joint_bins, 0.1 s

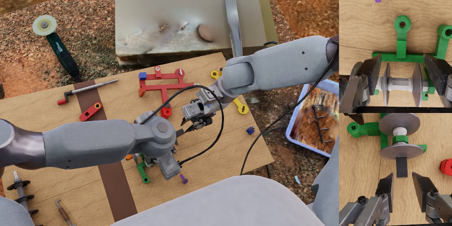R joints 26 42 -110 95 44 2 -26, 352 -140 204, -6 52 -85, 99 12 0, 26. L joints -12 -75 87 -102 17 14 63, 278 -32 199, -2 -3 -100, -15 99 -2, 54. Camera 101 9 1213, 30 -11 -95, -35 -94 0

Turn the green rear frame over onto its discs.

128 128 128 128 128 128 128 66 131 128 126 129 132 128 131 139
